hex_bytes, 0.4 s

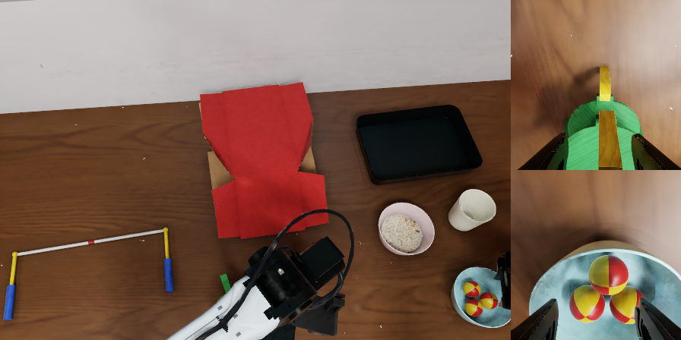R 474 824 168, 2 100 2, -14 2 -99, 47. L 25 744 113, 0 100 1, -14 1 -99, 38. Camera 896, -1 88 47, 100 1 0

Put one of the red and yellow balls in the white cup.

8217FC8E38097F880F7DC7FC8038BD80080080095A
